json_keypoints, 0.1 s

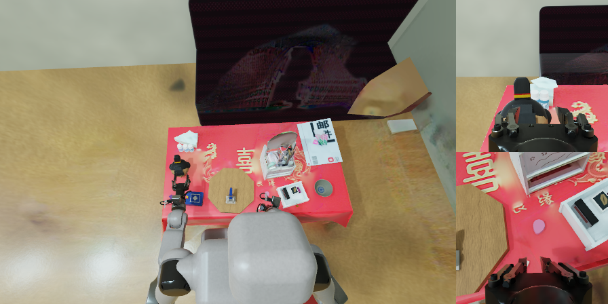R 307 -172 116, 40 0 -92, -23 -97 -10, 21. L 498 314 177, 94 4 -33, 3 -100 -1, 59. Camera 37 33 1491, 41 0 -91, -3 -100 -2
{"right": {"points": [259.0, -172.0, 226.5, 311.2, -152.4, 118.2, 301.9, -192.2, 114.3]}, "left": {"points": [384.6, 309.4, 217.4, 499.0, 274.2, 177.0, 496.4, 353.2, 177.9]}}

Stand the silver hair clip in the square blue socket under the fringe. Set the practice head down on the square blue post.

{"right": {"points": [269.1, -166.6, 218.5, 313.8, -149.1, 106.8, 302.8, -187.5, 103.5]}, "left": {"points": [410.6, 322.1, 210.3, 527.5, 290.2, 175.1, 522.9, 368.0, 175.5]}}
